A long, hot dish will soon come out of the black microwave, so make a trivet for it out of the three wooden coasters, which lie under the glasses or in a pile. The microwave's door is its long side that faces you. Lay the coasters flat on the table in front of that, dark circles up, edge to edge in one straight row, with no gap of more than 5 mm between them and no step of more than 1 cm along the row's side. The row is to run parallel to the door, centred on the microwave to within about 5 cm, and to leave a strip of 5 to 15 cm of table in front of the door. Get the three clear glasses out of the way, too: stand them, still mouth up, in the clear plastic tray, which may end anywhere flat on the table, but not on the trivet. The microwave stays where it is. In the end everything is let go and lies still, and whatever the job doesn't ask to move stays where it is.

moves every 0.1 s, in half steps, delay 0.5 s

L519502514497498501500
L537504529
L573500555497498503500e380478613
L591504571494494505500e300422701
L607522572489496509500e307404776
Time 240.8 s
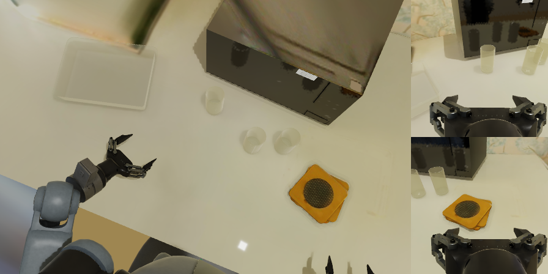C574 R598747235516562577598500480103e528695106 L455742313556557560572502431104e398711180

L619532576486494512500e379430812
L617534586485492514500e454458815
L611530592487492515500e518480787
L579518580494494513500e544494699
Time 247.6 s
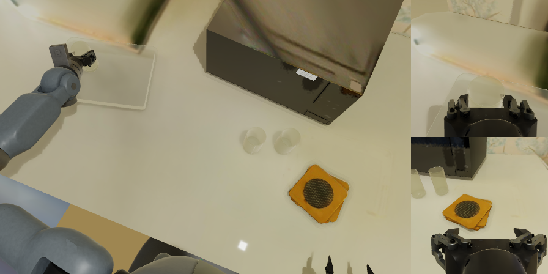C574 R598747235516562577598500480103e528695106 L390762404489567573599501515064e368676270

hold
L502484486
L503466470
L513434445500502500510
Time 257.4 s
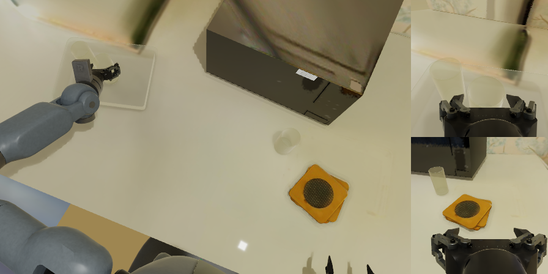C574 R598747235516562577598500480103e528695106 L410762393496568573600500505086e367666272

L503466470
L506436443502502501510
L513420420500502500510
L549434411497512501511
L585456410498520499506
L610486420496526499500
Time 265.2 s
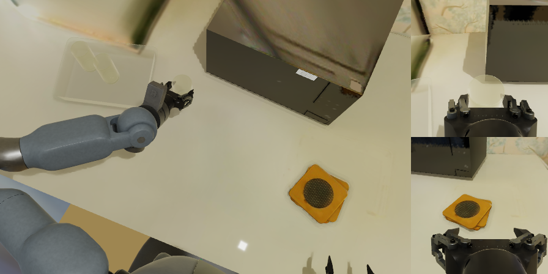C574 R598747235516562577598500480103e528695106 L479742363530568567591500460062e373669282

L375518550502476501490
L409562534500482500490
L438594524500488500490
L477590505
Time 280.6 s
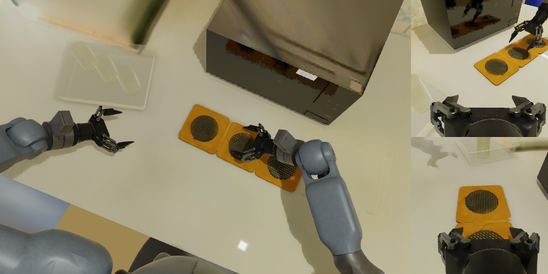C574 R525768325436568535548499588091e593714210 L441745329567567532543501410103e368619260

R495500494
R497500495
R497500495
R497500497
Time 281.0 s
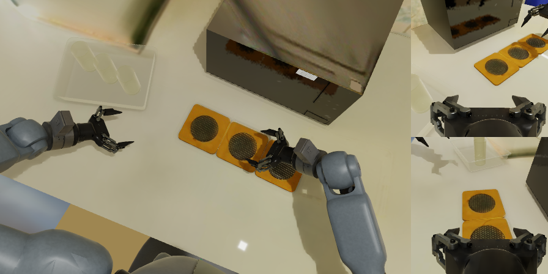C574 R534755317438568539552499586102e600710200 L441745329567567532543501410103e368619260

hold
hold
hold
hold
hold
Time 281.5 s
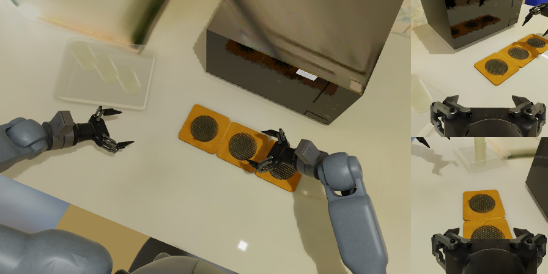C574 R534755317437568539552499586102e601710199 L441745329567567532543501410103e368619260

hold
hold
hold
hold
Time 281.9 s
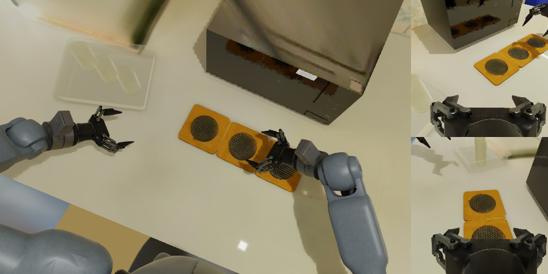C574 R533755316437568539552499586102e601710199 L441745329567567532543501410103e368619260

hold
hold
hold
hold
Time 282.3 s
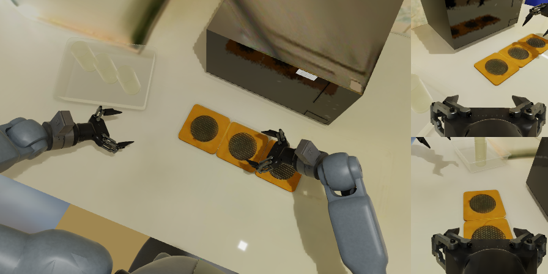C574 R533755316437568539552499586102e601710199 L441745329567567532543501410103e368619260

done
